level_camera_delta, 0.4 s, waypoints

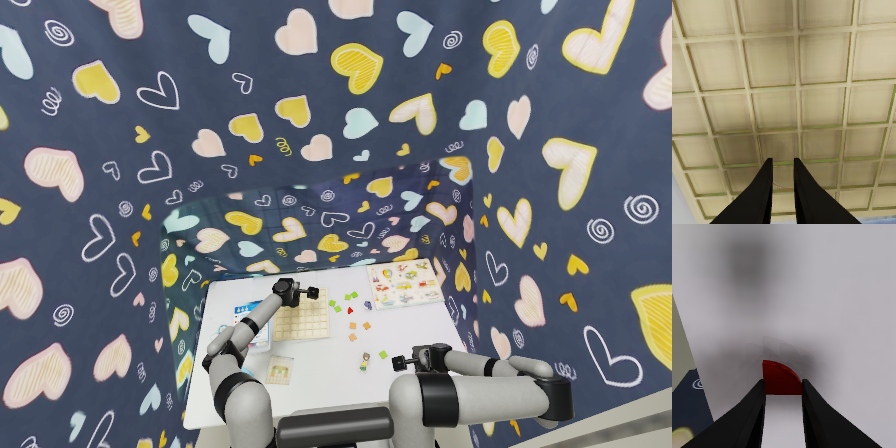R 277 1127 344, 0 100 0, -9 0 100, 23. L -189 1135 601, 0 100 0, -1 0 -100, 13. Camera 1164, -1 74 68, 100 1 0

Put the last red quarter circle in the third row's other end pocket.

R500500500500500500496 L560486495500529500514
